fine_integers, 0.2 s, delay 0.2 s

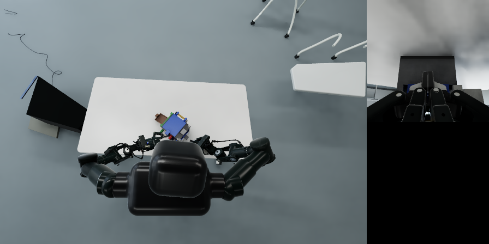R 274 -109 68, 44 56 -70, -79 61 0, 3. L 282 40 119, 37 -90 -24, -92 -39 1, 29. Camera 10 -45 1283, 31 0 -95, 2 -100 1
27376,-10904,6822,-10553,21505,4354,337,28173,3982,11945,17079,-11311,13297,2902

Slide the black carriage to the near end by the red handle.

27385,-10914,6822,-10556,21494,4357,308,28367,4140,11968,17084,-11312,13285,2896
